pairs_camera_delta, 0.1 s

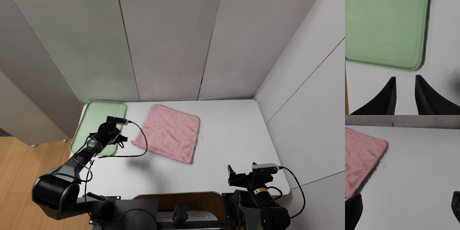R 287 214 734, -8 -40 91, 100 -8 5, 100. L -311 120 873, -34 26 91, 94 16 30, 22. Camera 981, 2 -55 -84

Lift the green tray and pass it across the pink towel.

L: position x=+3 y=-7 z=+29 rotation rx=-1.0 ry=-2.8 rz=+1.8 grip=-1
